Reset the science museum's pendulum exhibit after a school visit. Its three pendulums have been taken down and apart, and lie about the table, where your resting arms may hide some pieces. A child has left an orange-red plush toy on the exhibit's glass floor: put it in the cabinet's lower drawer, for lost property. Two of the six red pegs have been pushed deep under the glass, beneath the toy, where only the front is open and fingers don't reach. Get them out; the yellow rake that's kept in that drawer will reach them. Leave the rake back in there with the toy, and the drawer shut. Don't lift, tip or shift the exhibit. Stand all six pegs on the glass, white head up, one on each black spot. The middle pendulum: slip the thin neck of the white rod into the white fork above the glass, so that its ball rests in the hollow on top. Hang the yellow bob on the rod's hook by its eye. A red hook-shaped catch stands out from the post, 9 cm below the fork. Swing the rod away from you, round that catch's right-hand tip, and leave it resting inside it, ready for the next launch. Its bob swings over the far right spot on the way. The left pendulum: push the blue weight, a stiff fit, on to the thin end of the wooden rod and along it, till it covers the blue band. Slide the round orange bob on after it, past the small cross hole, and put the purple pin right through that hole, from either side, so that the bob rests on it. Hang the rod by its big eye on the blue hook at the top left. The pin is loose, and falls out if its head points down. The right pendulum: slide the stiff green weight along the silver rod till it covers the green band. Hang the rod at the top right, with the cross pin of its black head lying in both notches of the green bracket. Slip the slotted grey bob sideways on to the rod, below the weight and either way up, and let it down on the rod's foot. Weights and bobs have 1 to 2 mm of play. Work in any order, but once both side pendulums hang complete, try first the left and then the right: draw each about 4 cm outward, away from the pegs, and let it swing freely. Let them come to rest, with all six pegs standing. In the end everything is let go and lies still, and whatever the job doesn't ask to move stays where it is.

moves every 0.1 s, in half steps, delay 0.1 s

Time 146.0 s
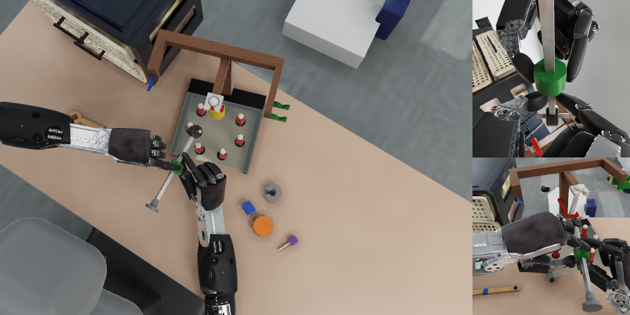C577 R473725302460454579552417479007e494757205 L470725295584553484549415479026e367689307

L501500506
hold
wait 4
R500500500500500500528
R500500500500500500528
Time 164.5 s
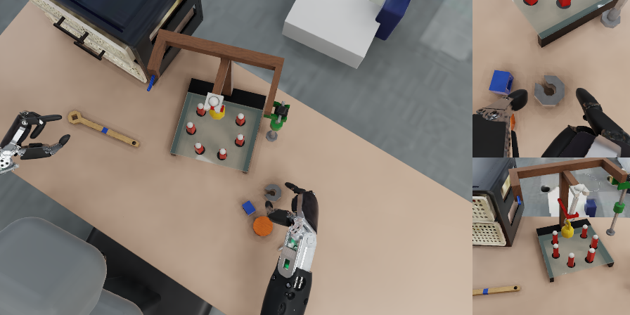C577 R528760284462578550576496564055e516744190 L403740321595501530478435572042e319712269

R502504495
R502500499
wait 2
R496514506
R490530513
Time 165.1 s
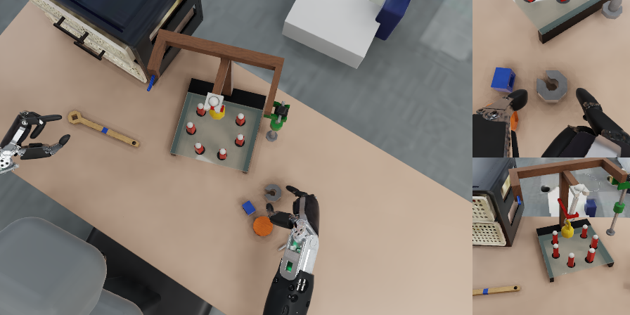C577 R529761283461577550578499563055e516744189 L403740321595501530478435572042e319712269

R485540515
R487540514e499502509
R489528511e505496507
R494518507
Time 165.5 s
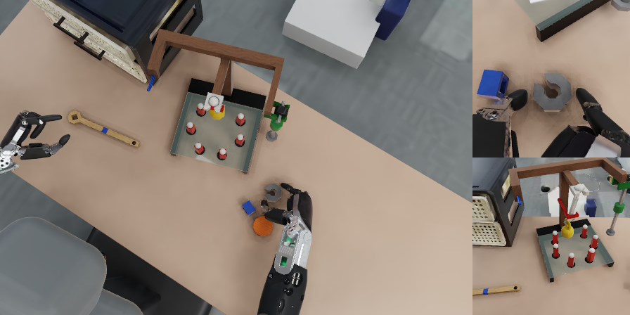C577 R526769286460577550578499563055e515745191 L403740321595501530478435572042e319712269

R498508505
hold
hold
hold
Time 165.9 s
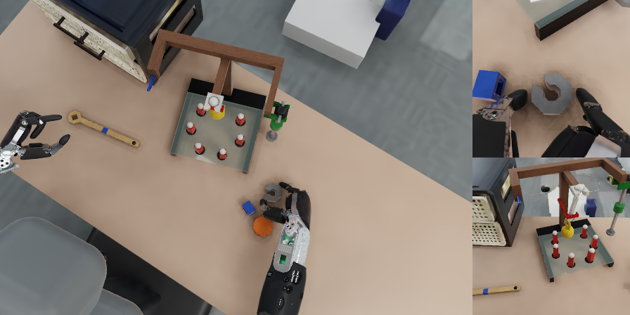C577 R526770287460577550578499563055e515745192 L403740321595501530478435572042e319712269

hold
R500500500500500500460
R500500500500500500460
R500500500500500500465
R500500500500500500464
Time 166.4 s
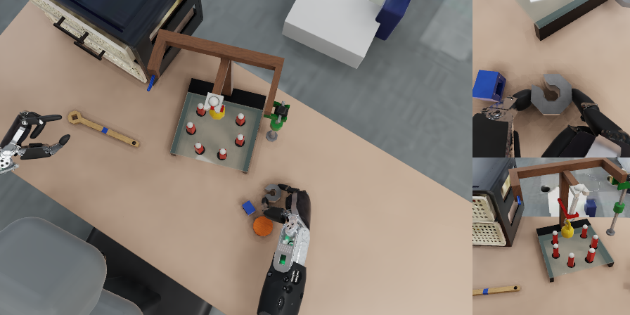C577 R526770287460577550578499563041e515745192 L403740321595501530478435572042e319712269

R500500500500500500464
R500500500500500500464
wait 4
R500484500
R500470500
R510452519500502500490
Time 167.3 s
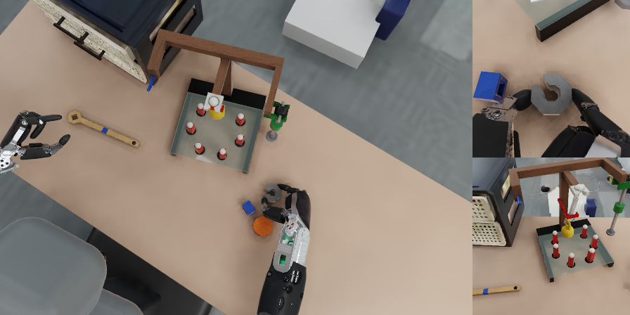C577 R526769287460577549578499563041e516745192 L403740321595501530478435572042e319712269

R518444538500506500490
R530446565502510499490
R540456583500512500490
R541458591500512500490e521462591
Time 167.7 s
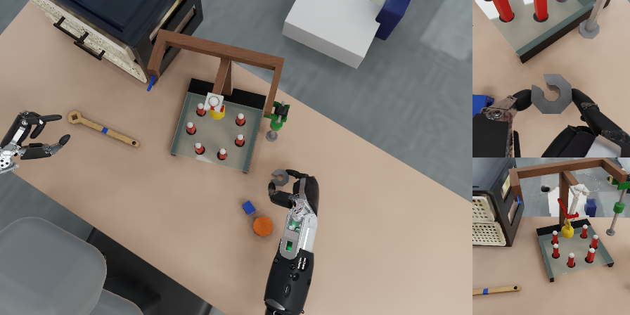C577 R531759297463577552581499559041e519741201 L403740321595501530478435572042e319712269

R539458592502512499490e517456591
R535460581502512499490
R526466571500510500490
R503482547500506500490
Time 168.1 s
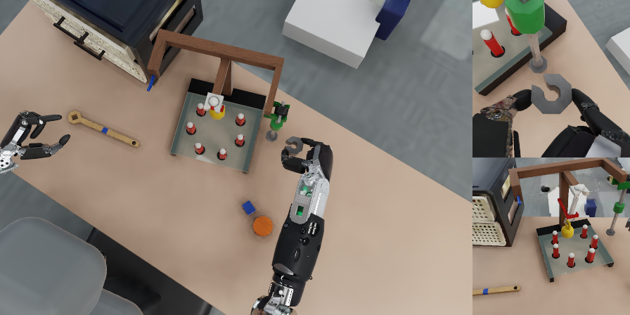C577 R538751314468577555586499552041e521734218 L403740321595501530478435572042e319712269

R481492528
R477502512
R483500507
R492500501
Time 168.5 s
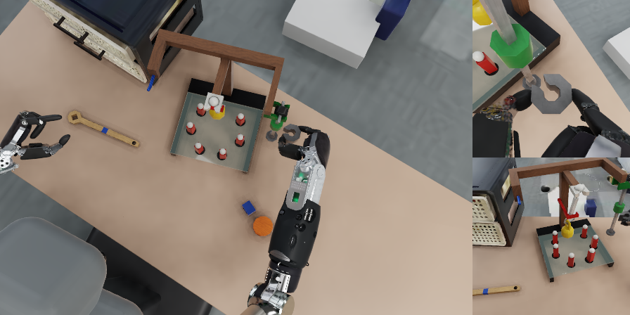C577 R536749320469577556587499550041e520733224 L403740321595501530478435572042e319712269

hold
hold
hold
R490500502
R481500506
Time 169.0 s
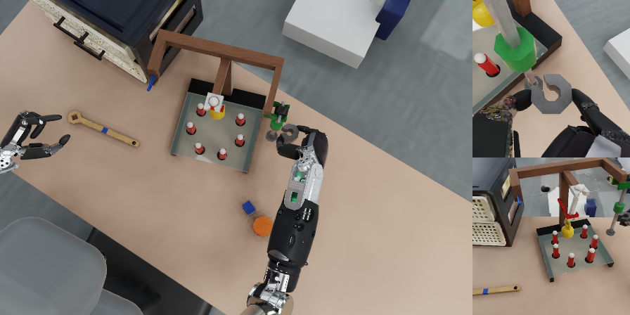C577 R535749320469577556587499550041e520733224 L403740321595501530478435572042e319712269

R475502508
R476500506
R476500506
R476500506
